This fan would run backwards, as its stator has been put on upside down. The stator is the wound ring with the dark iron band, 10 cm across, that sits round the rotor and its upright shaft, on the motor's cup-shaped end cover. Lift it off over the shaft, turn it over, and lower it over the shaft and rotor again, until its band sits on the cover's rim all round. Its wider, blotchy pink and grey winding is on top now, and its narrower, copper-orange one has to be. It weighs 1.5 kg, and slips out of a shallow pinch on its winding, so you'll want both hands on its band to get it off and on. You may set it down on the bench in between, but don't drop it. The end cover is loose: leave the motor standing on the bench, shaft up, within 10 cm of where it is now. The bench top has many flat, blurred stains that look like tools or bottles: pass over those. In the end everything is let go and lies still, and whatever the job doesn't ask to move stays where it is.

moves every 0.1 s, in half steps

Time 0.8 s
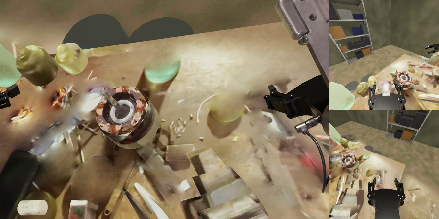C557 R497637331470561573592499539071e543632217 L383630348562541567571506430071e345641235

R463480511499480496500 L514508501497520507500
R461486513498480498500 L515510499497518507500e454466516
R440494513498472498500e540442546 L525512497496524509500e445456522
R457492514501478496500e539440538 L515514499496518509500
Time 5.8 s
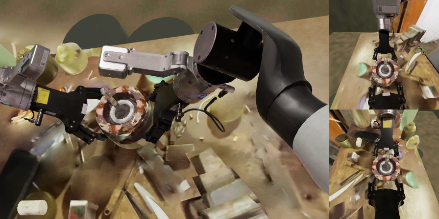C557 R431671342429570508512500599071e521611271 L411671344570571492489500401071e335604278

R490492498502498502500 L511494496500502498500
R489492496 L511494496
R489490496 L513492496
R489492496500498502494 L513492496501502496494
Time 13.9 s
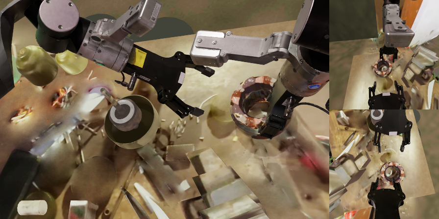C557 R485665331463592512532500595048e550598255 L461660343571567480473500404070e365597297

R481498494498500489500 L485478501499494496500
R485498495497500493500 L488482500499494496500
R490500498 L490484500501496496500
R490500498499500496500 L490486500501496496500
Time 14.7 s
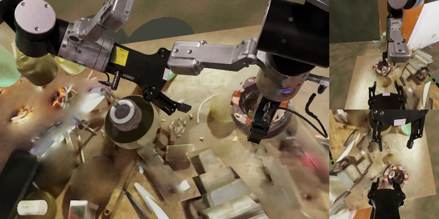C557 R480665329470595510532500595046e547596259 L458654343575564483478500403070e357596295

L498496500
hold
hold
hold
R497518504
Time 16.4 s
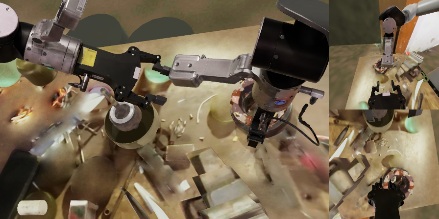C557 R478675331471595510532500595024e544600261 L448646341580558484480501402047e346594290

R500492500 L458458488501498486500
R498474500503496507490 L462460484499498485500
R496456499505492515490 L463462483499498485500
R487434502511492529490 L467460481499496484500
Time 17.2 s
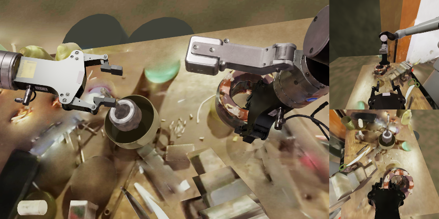C557 R474659328440579513523502597024e552600250 L434628333593535488486503401047e329593276

R475418493512490541490 L473460472499494475500
R471418490514490542490 L475466473497494475500
R470416488514492542490 L479466473497494475500
R469416484512492541490 L484474477497494475500
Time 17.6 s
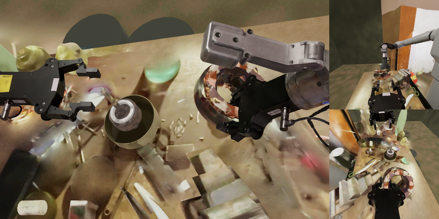C557 R469647324420559513517502598024e555602244 L430620328598516492491503400047e323593268

R467416481510490543490 L489478482498496477500
R464416477510490543490 L493484484498496479500
R464416475510490543490 L496484487498496479500
R478440486509494526490 L498494491498498489500
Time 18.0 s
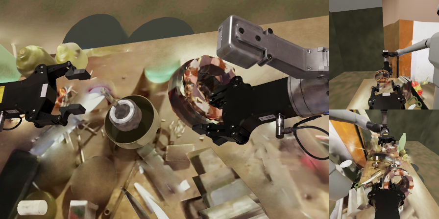C557 R463636319407536509511503599024e556605240 L429616325600502494494503400047e321594265

R477440483509494528490 L500494492498498489500
R470426478507494536490 L502486490499496484500
R473434482509494528490 L502494492500498490500
R474438479509492528490 L502496492500498490500
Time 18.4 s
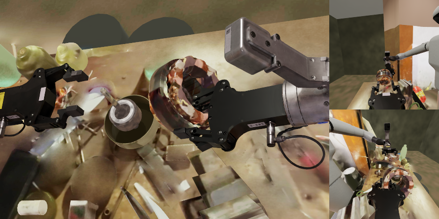C557 R459628315402520507507503600024e556607238 L429614324600493497497502400047e321595263

R469428472507492536490 L502490492499496485500
R472432476506494530490 L502494492498498489500
R472438474507494528490 L503496493498498489500
R472436474506494532490 L505494493498498487500
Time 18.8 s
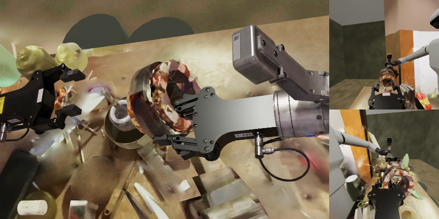C557 R454620310400501503504503600024e555610236 L429613323599485499499502400047e321596263

R469432470508492532490 L508496491498498487500
R483452482506496520490 L505500495499500494500
R486456487505498517490 L505500495499500496500
R486454487506498522490 L507498495499498494500
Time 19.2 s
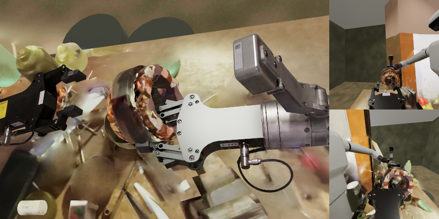C557 R450615306401489501501503600024e554613236 L430612322598480500501501400047e321597263

R485450483508496524490 L507498493500498492500
R489456484506496520490 L507500493499500494500
R492460488505498517490 L507502495
R492462490505498515490 L505500497501500496500
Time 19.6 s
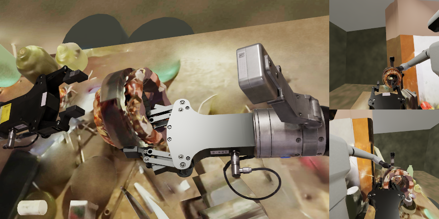C557 R448612303402480500499503600024e552615235 L431611322597476501502501400047e321598263

R492462490505498515490 L507500495500500492500e506518499
R494460491507498518490 L511500496498498489500e508522502
R494460491506498520490 L513500496498498489500
R495466493505498515490 L511500496499500494500
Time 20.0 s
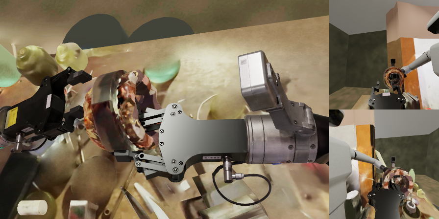C557 R446610301404473498498503600024e551617235 L433611321595470503503500400047e322601263

R500472498504500509490 L507500497
R504474501505500507490
R504474501507500507490
R502474500507500507490
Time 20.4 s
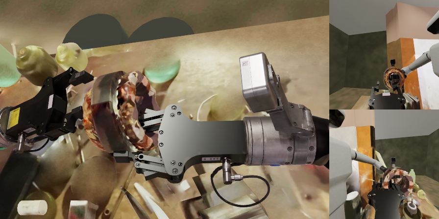C557 R446610301404471498497502600024e551618235 L433611321595470502502500400047e323602263

R502474500505500505490
R502480500
R500488500
R500494500
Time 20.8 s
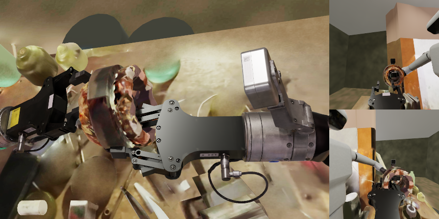C557 R446607302405470498497501600024e551618236 L433611321595469502502500400047e323602263

hold
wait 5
L520492500
L539486497
L529486496
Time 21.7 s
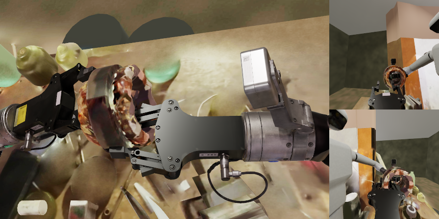C557 R446607301405470498497501600024e551618236 L437610321595470503503500400047e324602265

L525488497
L529490499
L527488497
L523490498
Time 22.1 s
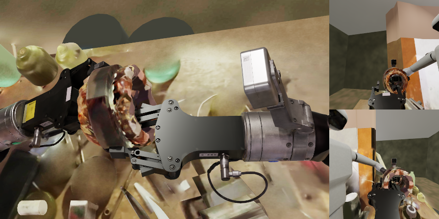C557 R446607301405470498497501600024e551618236 L442608321595470503503500400047e325603267

L520492500
L519492498
L515494499
L509496498
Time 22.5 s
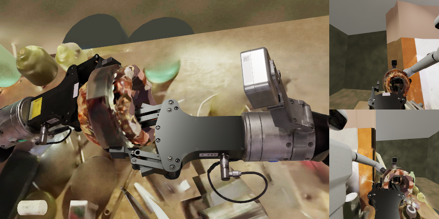C557 R446607301405470498497501600024e551618236 L445607321595469503503500400047e327604268

L510496500
L512496500
L510496500
L506498499500500500460
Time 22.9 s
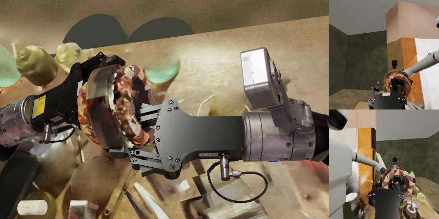C557 R446607301405470498497501600024e551618236 L447606321595469503503500400041e327604269

L506498499500500500460
L504498499500500500465
L502498500500500500477
L502498500500500500477
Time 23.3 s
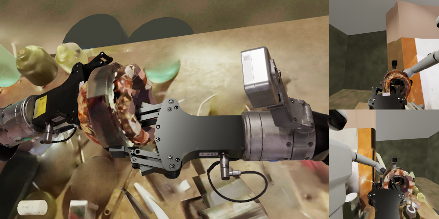C557 R446607302405469498498501600024e551618236 L447606321595469502503500400024e328604269

L500500500500500500477
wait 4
R500500498500500500509
hold
R500500500500500500514
L500496502
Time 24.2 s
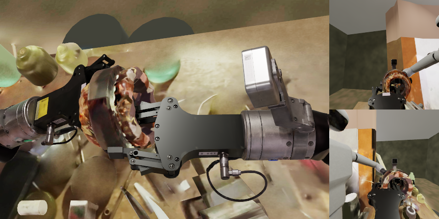C557 R446605301405469497497499600032e551618236 L448607320595470502502500400024e328604269

R500508500498500500496 L499494504
R500510500498500498491 L500492502
R500510500498500498494 L500492502
R500508500 L499492506
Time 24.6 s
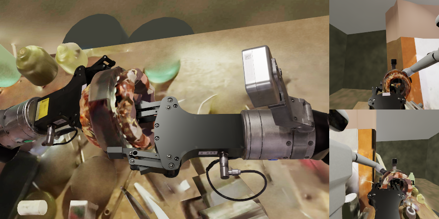C557 R446605302405469498498500600030e551618236 L448607320595470502502500400024e328604269

R500508500498500498509 L499492506
R502508500498500500510 L499494504
R512510500498500500513 L500494502
R522512502498500500508 L501494496
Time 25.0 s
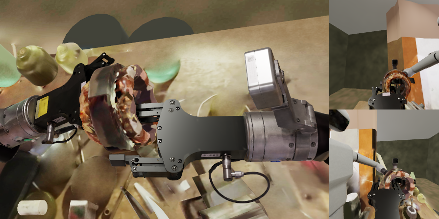C557 R448606301405469497496500600043e551618235 L447607321595470503503499400024e328604269

R542516506500502500505 L504500499501502506490
R558520507 L510508502501500515490
R559518499498506489525 L520524512501500529490
R555510490496508481525 L527536519499500536490
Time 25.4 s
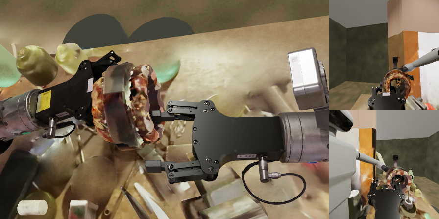C557 R458609300404473498498500600060e555614231 L450611324599485504504499400024e327602270

R554502486496508477517 L532548525501500539490
R555502488496508477500 L537550528501500537490
R536502495497506485500 L526532515500500522490
R542504502498508481500 L525530517502500523490
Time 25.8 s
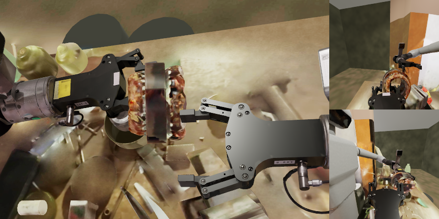C557 R466610298401486502502503600070e561605223 L455620328600507505505499400024e330600275

R558510503497508475500 L532544523500500533490
R548506505498508481500 L525534517500500522490
R546510507497506483500 L522524514500502518490e522506521
R559518510496508477500 L525536517501500527490e530506526
